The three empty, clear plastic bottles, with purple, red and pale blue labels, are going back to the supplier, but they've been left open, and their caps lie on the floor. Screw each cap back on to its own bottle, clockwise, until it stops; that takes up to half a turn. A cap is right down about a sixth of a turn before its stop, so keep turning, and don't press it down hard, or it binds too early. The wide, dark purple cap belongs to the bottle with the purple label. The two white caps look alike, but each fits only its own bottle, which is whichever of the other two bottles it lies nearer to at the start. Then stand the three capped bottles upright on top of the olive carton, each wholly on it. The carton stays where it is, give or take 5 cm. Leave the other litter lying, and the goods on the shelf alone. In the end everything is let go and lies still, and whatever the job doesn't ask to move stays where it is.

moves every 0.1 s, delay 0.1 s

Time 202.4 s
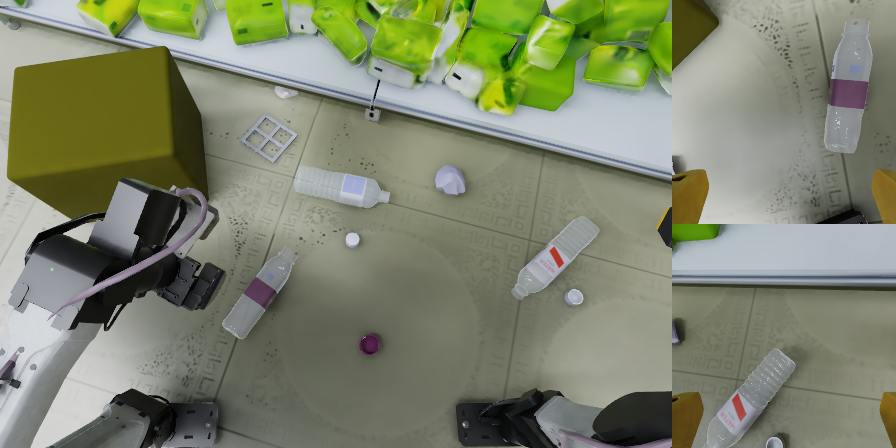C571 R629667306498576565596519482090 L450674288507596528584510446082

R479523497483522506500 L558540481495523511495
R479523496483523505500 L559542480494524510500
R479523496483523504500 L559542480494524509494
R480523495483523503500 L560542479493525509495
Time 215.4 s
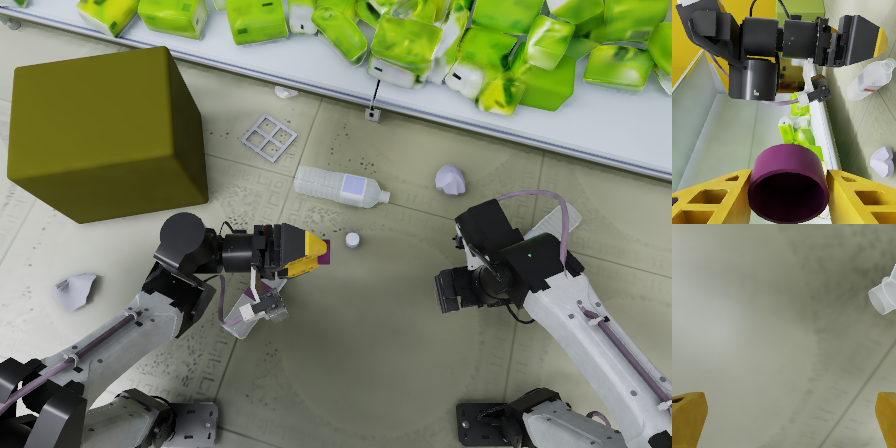C571 R562700290503600508600497501085 L496667294600501501499600497035

R564487549504552501500
R565487550505553501500
R562488546505550501500
R558490540505547500500
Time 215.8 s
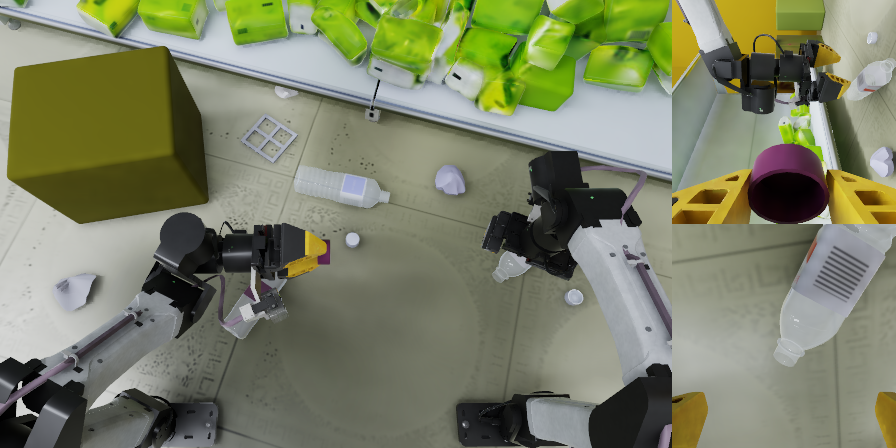C571 R584698306507599508586498449085 L496667294600501501499600497035

R543492529504536500500
R531493520504527499500
R518494510503517499500
R511493506502510499500
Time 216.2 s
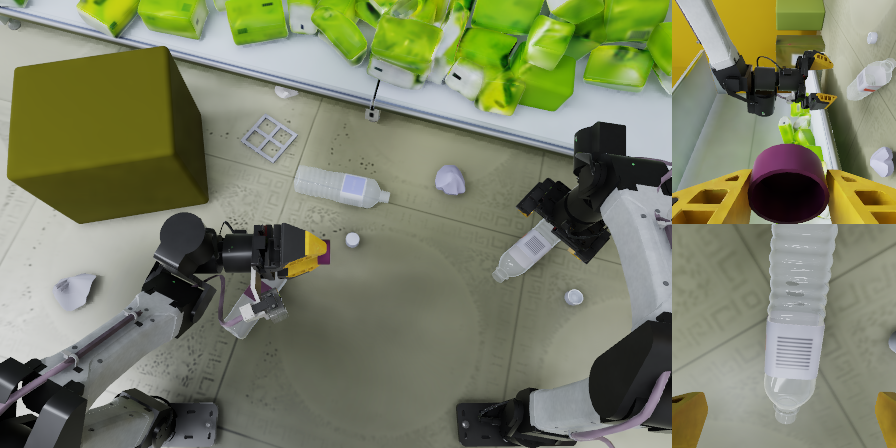C571 R595697313509599508568500426085 L496667294600501501499600497035

R508494504502507499500
R507494504502505499500
R507495503501504499500
R507495503501504499500
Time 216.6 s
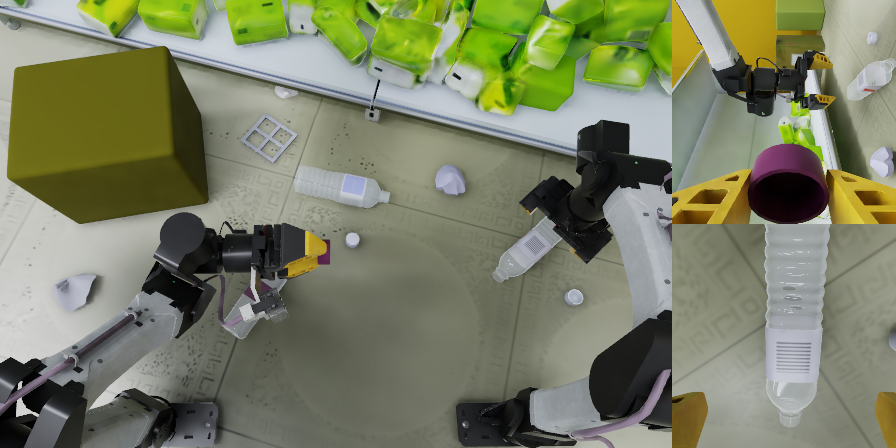C571 R595697314509599509566500425085 L496667294600501501499600497035

R506496503501503499500
R503498502
hold
hold
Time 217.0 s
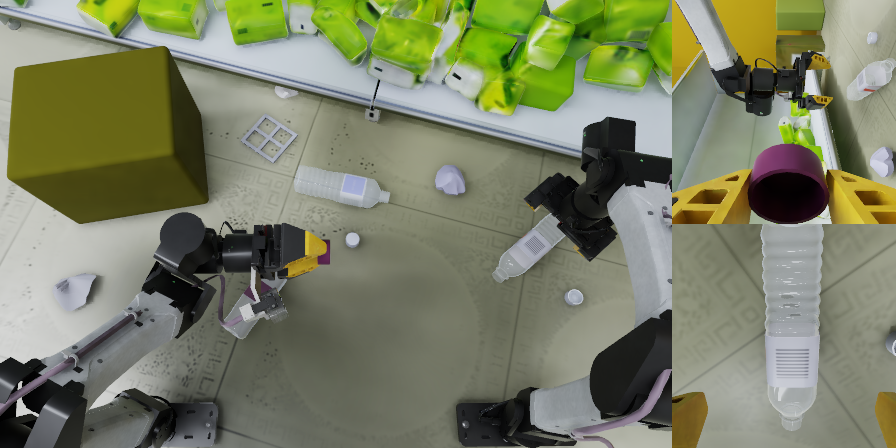C571 R597696315511599509564500423085 L496667294600501501499600497035

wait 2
R500504500
R500509500499500501500
R500523498497500503500
R500537498496500504500
R498552495494500507500
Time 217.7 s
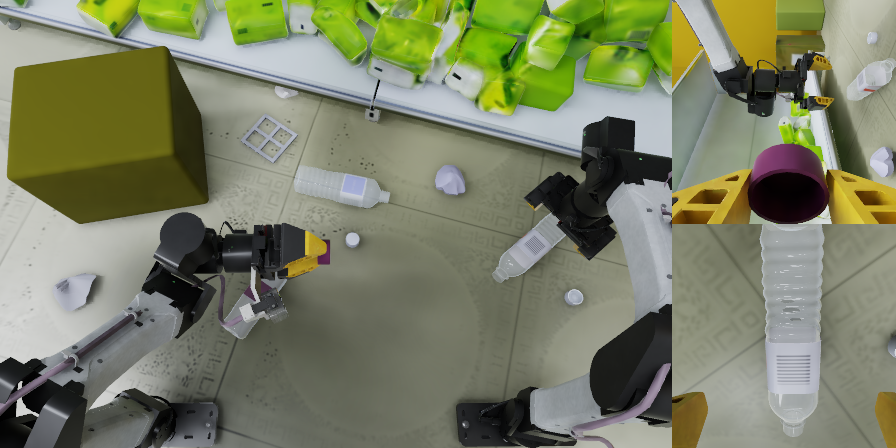C571 R598699316511599509562500422085 L496667294600501501499600497035

R495560492493499509500
R493557490493499509500
R492552490493498509500
R491538491495498508500
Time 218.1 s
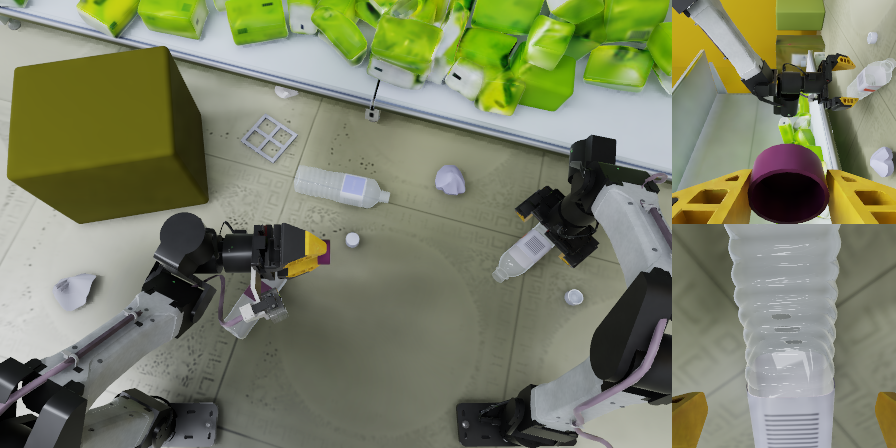C571 R598717315505600502561499421085 L496667294600501501499600497035

R492528492497498506500
R492516493498497505500
R493510494499497504500
R494508493499498504500
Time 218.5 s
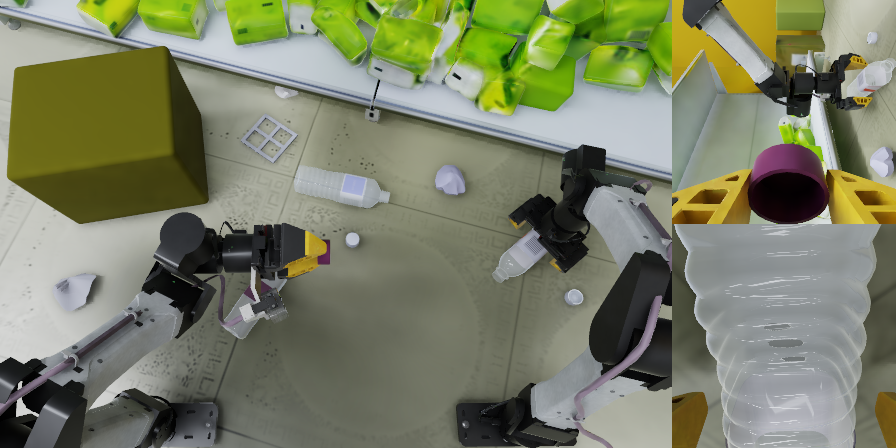C571 R598722315503600501561499421085 L496667294600501501499600497035

R494508493499498503500
R494508494499498503500
R494507494499498503500
R495505495499498503500
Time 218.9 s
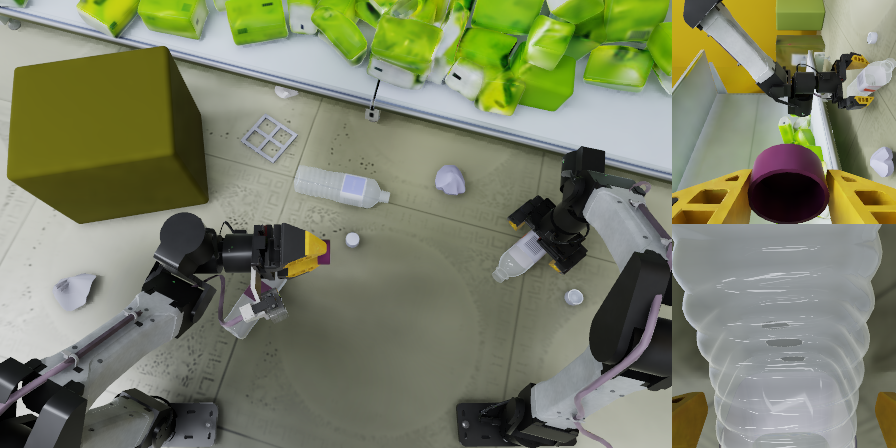C571 R597723314501600500561499421085 L496667294600501501499600497035

R496503497
R498502499
hold
hold
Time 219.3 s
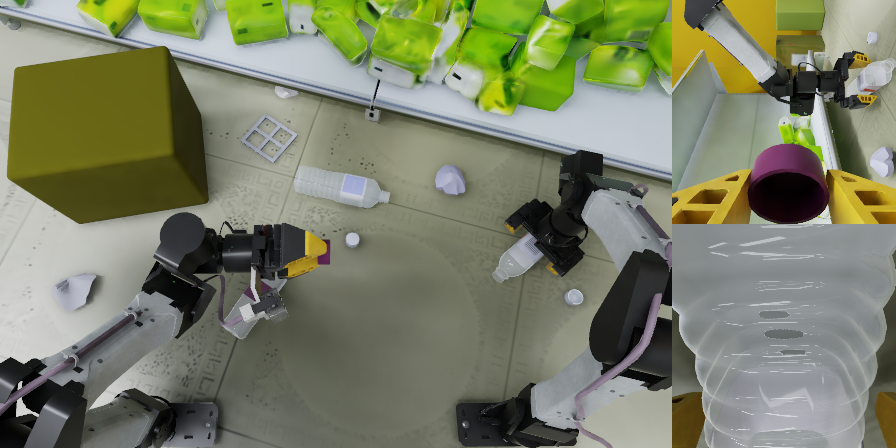C571 R596724313499600500563500422085 L496667294600501501499600497035

hold
hold
R500500500500500500460
R500500500500500500460
R501500500500500500460
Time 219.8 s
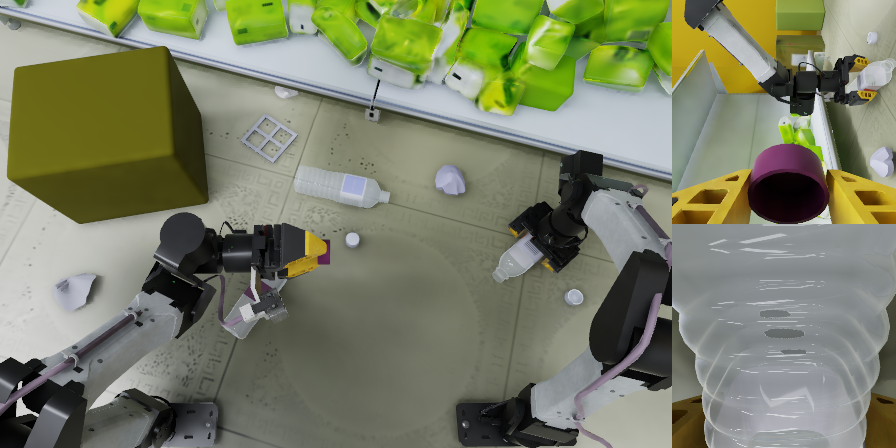C571 R596724313499600500563500422049 L496667294600501501499600497035

R501500500500500500469
R500500500500500500471
R500500500500500500471
R500500500500500500471
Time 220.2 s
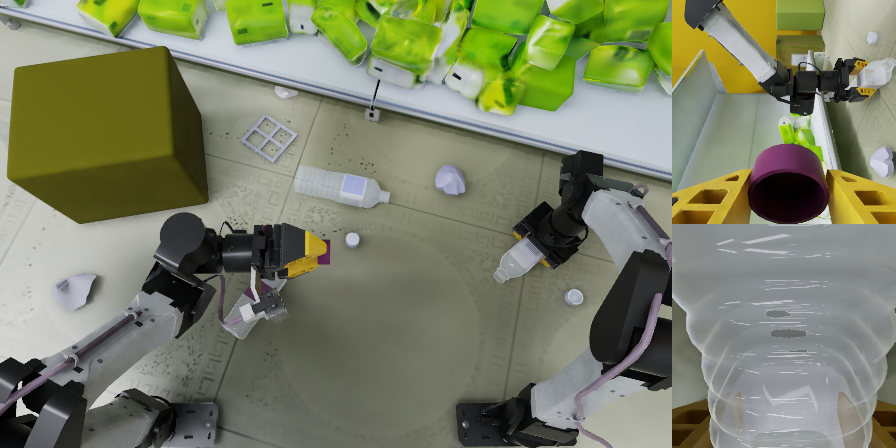C571 R596724313499600499563500422047 L496667294600501501499600497035

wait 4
R500494502
R501488504501500499490
R496474504503496499490
R492459504505492499490
R477451497507480498490
R464447492511469498490
R448458477510456499490
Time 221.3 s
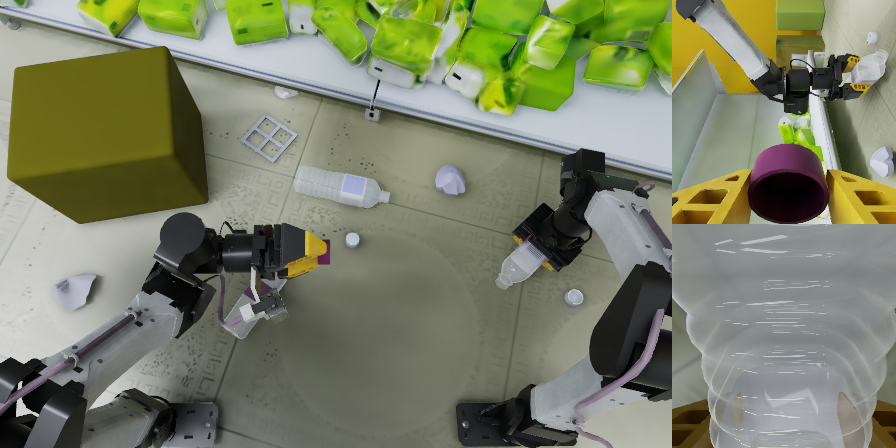C571 R591714310499600501573501432047 L496667294600501501499600497035

R441474460505449499490
R439487452501446498490
R440492453501445498490
R442493455502446498490
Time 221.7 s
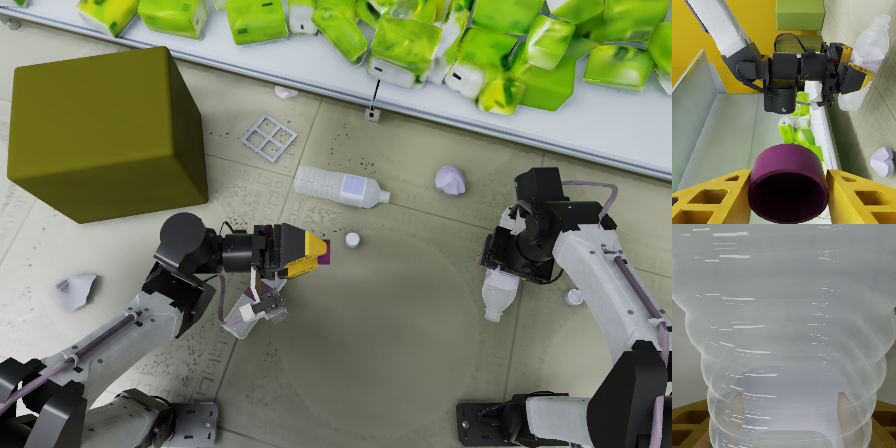C571 R569709296499600503598502481047 L496667294600501501499600497035

R444494456503447498490
R447494456503448498490
R449495456503450498490
R450495456503451498490
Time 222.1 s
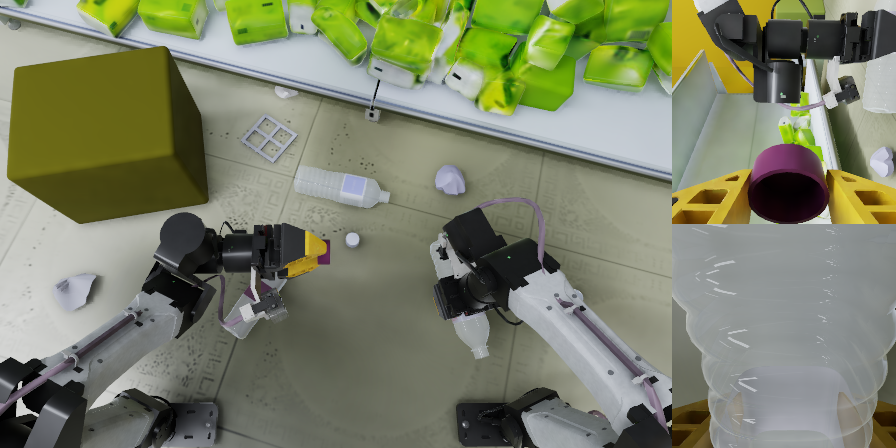C571 R548709280497600503592502540047 L496667294600501501499600497035

R451495456504453497490
R451495457504453497490
R451496459504454497490
R447500463502454497490
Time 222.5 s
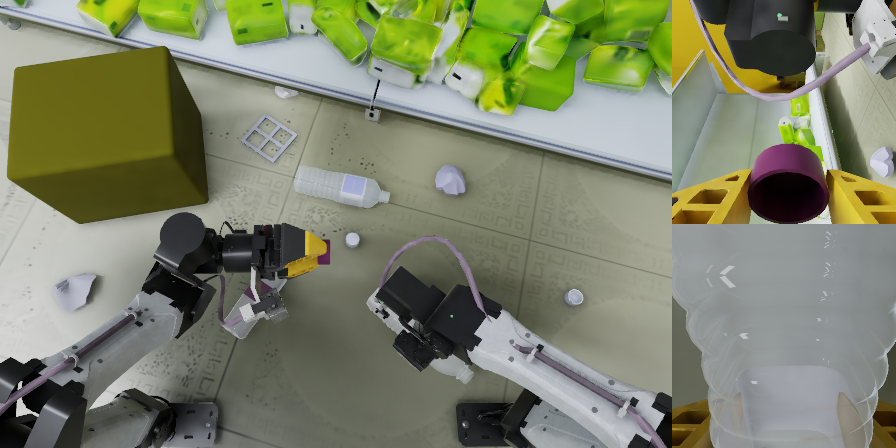C571 R531710263498600502557499582047 L496667294600501501499600497035

R440502467501453498490
R438508473500456500490
R439513476499459502490
R454517482499468502490
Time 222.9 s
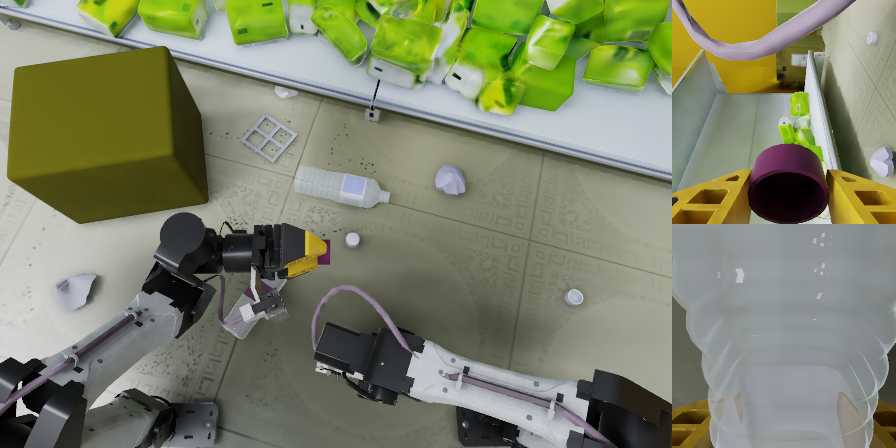C571 R514716252502600500513500599047 L496667294600501501499600497035

R466518486499476502490
R480513492499486502490
R486509496499492502490
R489503498499496503490
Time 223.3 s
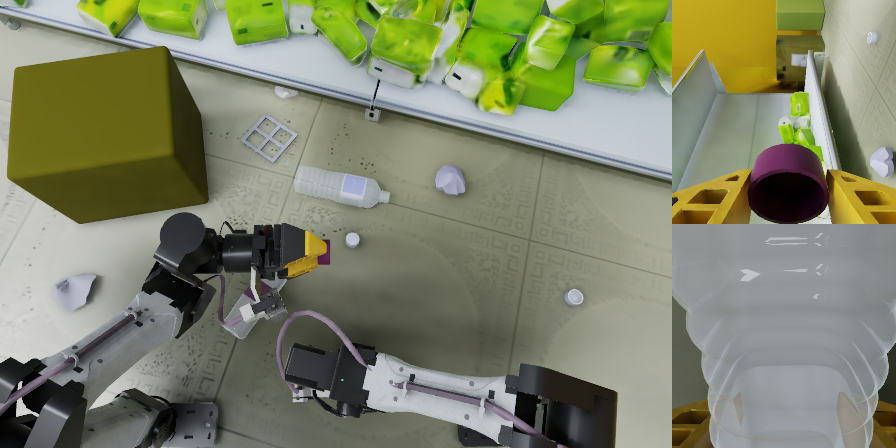C571 R507723249503600499495501600047 L496667294600501501499600497035

R492502497500497502490
R494500497
R496499497
R496498497
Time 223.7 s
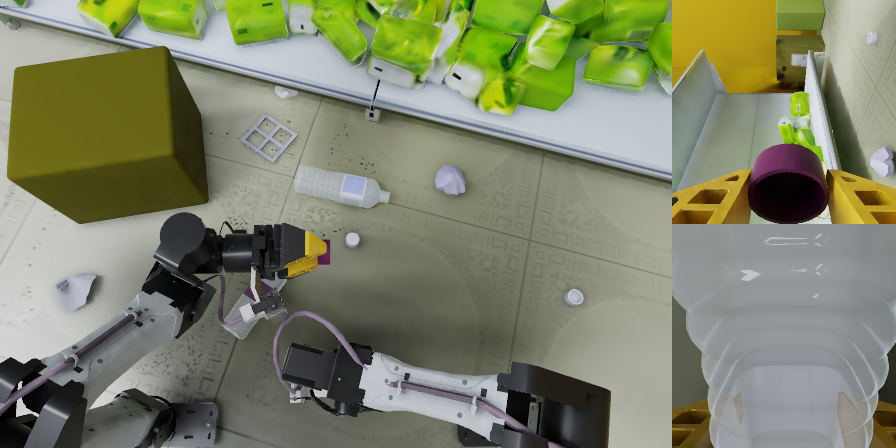C571 R506724249502600499493501600047 L496667294600501501499600497035

R496498496
R496498497
R496498497
R496498498
R497498498
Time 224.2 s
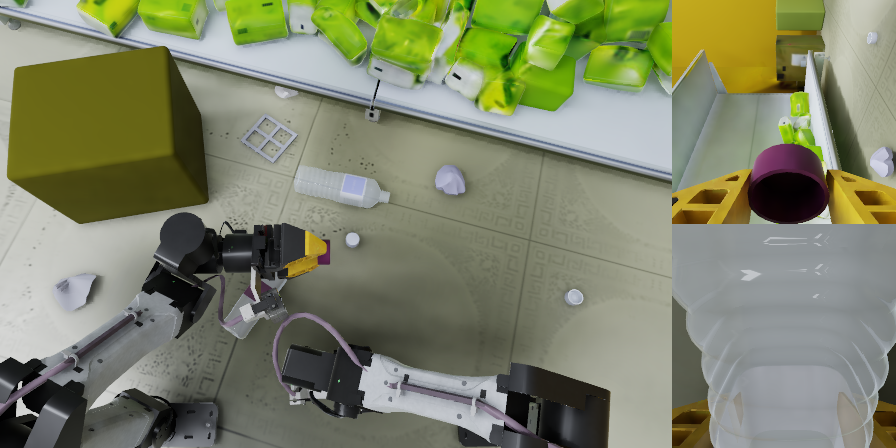C571 R506724249502600499492501600047 L496667294600501501499600497035

R497498499
R497498500
R497498500
R497498501
R498498500
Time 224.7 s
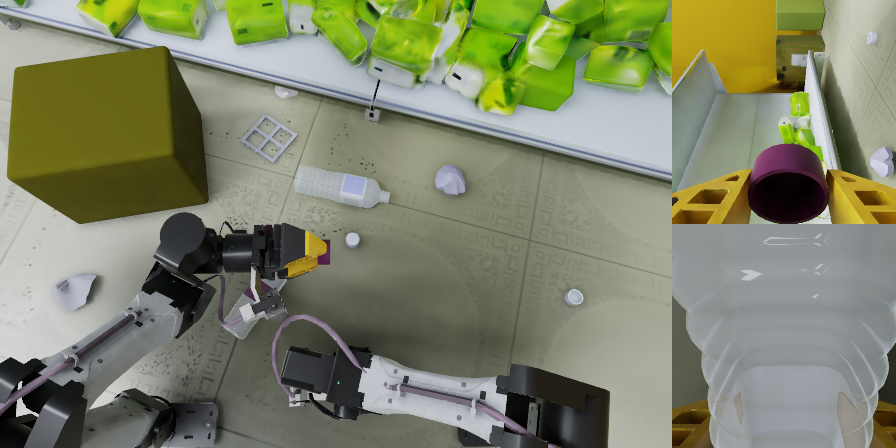C571 R506724248502600499492501600047 L496667294600501501499600497035

hold
hold
hold
R499500500499500501534
R499500500499500501534
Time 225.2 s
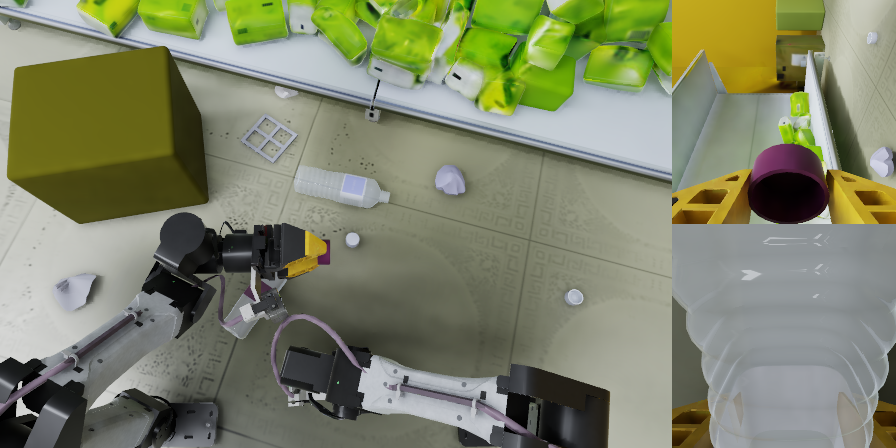C571 R506723248501600499492501600055 L496667294600501501499600497035

R500500500500500500524
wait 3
R499495502500501501500
R498491502
R496478502501500503500
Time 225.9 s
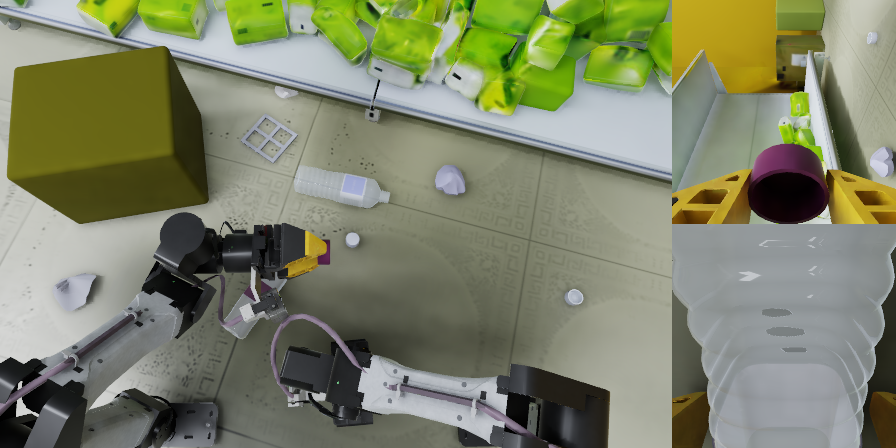C571 R505723248500600499492501600080 L496667294600501501499600497035

R495466502501500504500
R496454503501500508500
R494446504501501512500
R493447505499501519500
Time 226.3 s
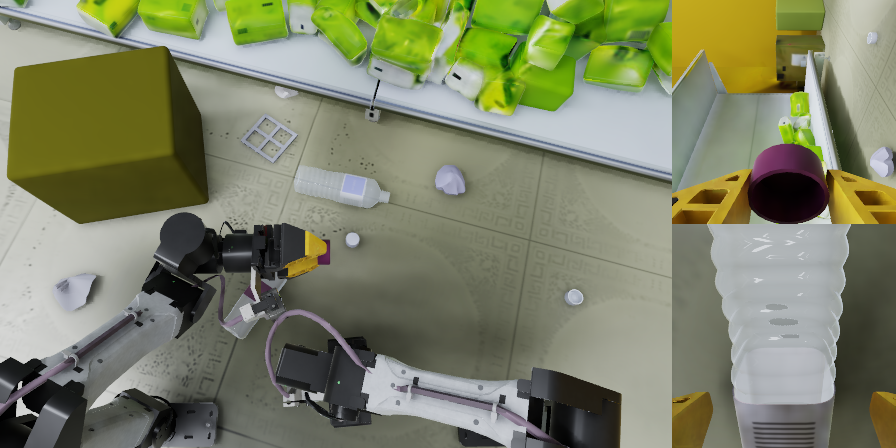C571 R503712249496600499491500600080 L496667294600501501499600497035

R492452507497503524500
R491458508495506529500
R491464507493507532500
R496471506491509531500
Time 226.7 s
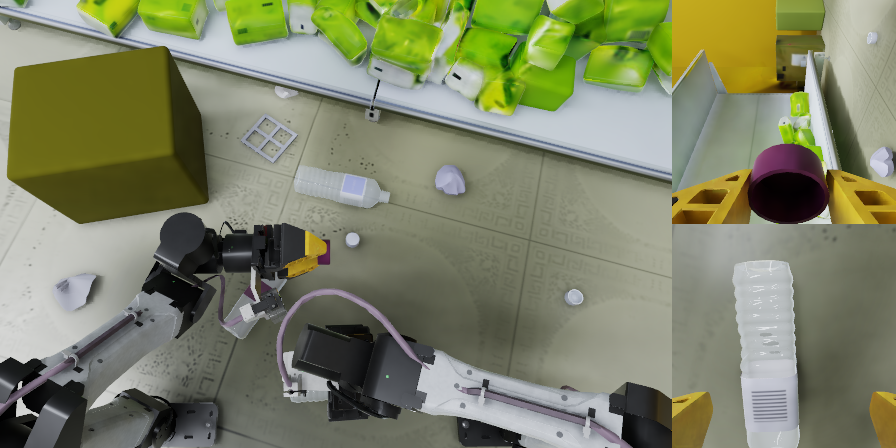C571 R497695253462593500497499600080 L496667294600501501499600497035

R498473506488511530500
R501472505488510530500
R504470505488508531500
R510468505493501531500
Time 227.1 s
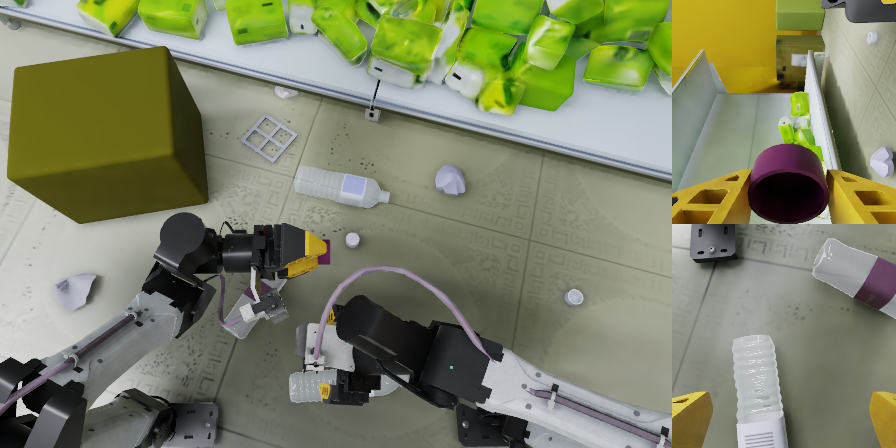C571 R494683259430571502507505600080 L496667294600501501499600497035

R515466506497496531500
R520465509503492531500
R523464511508490531500
R526469519507491529500
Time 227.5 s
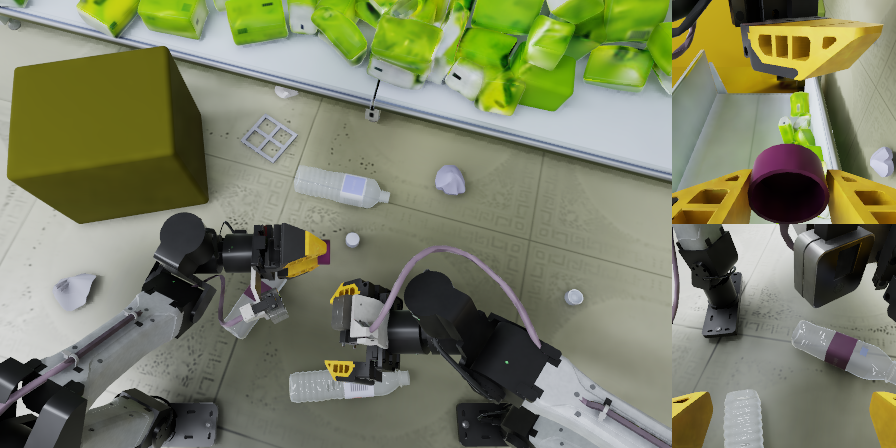C571 R498668268408538506507500600080 L496667294600501501499600497035

R527473525503492528500
R524489532495493522500
R519504535487492517500
R508524531483491510500
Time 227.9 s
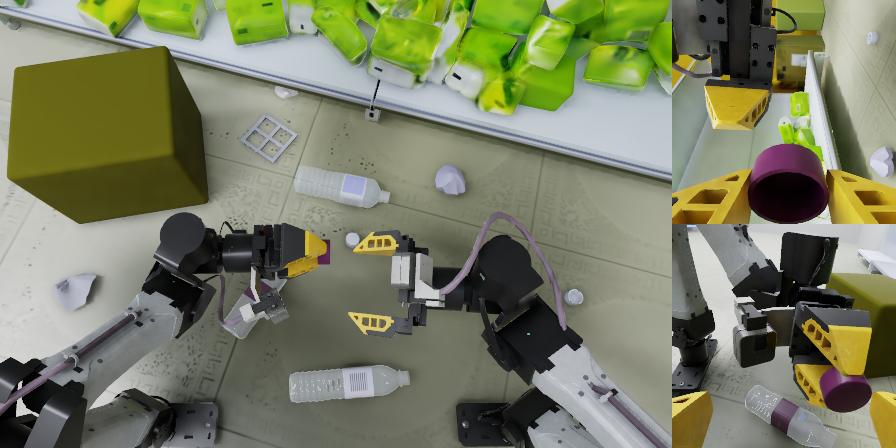C571 R506656284400505508507488599080 L496667294600501501499600497035

R501533526482491505500
R497532514485492501500
R497526508489495500500
R499513501494497500500
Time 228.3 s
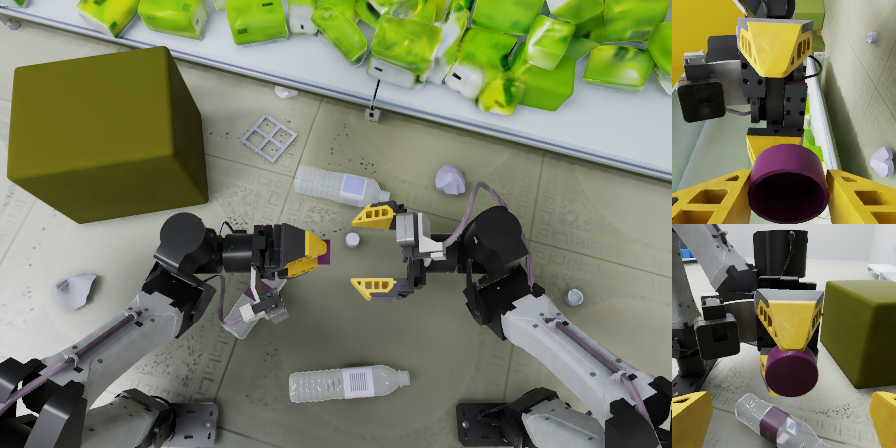C571 R505663292400500500500497600080 L496667294600501501499600497035

R501509499495499500500
R502506499495500500500
R502507499495500499500
R502509499494500499500
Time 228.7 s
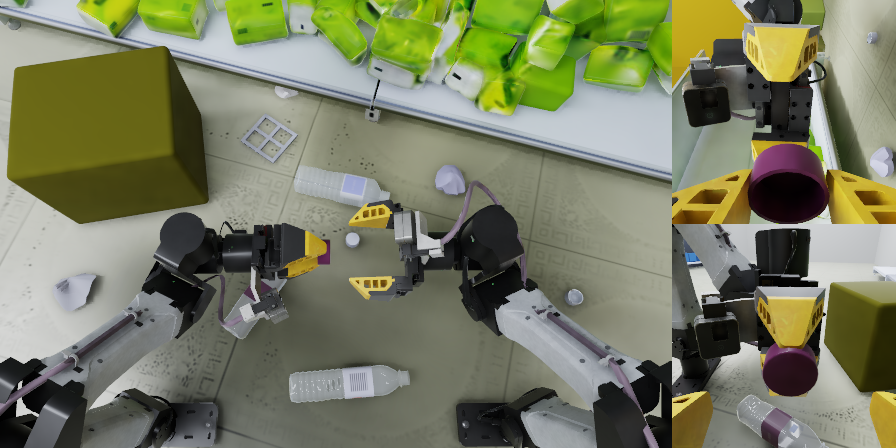C571 R504663292400498499499497600080 L496667294600501501499600497035

R502509499495501499500
R502508500495501499500
R502506500497501499500
R501503501
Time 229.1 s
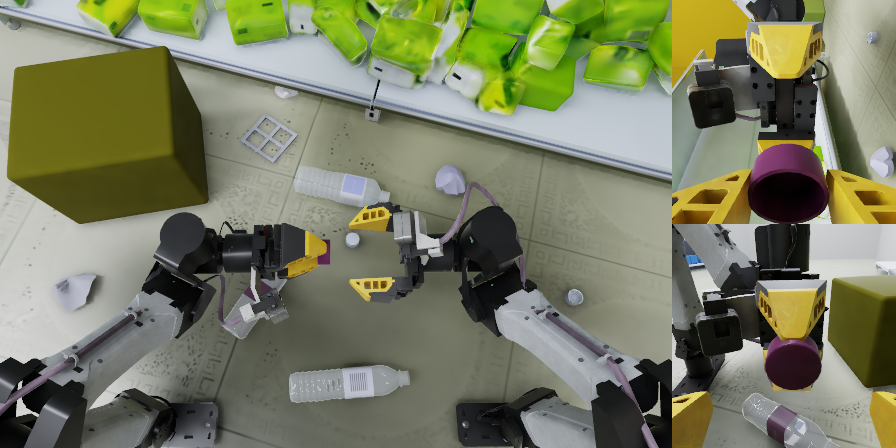C571 R505664292400499499499501600080 L496667294600501501499600497035

R501503500
R501502500
hold
hold
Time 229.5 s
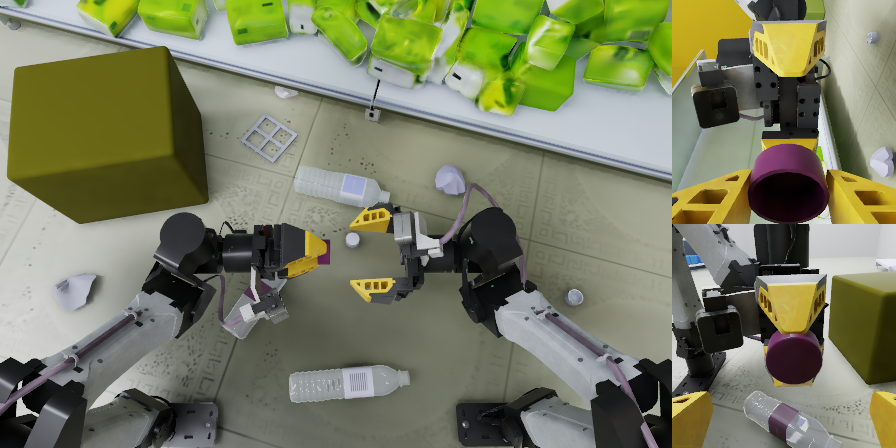C571 R505665292400499499499502600080 L496667294600501501499600497035

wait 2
R493498501
R486497502
R481496503
R478494504
